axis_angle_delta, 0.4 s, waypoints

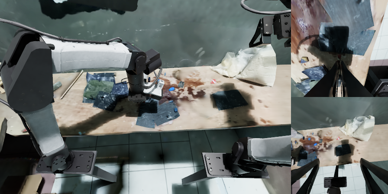R 274 -359 320, 49 -1 -87, -2 -100 0, 98. L 241 42 66, 2 -2 -100, -100 2 -2, 8. Camera -90 -9 559, 58 4 -81, 2 -100 -3

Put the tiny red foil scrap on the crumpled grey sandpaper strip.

left position: -0.1 -2.2 -4.0; rotation: 0.46 0.39 -0.80 4.1; gripper: 0.3
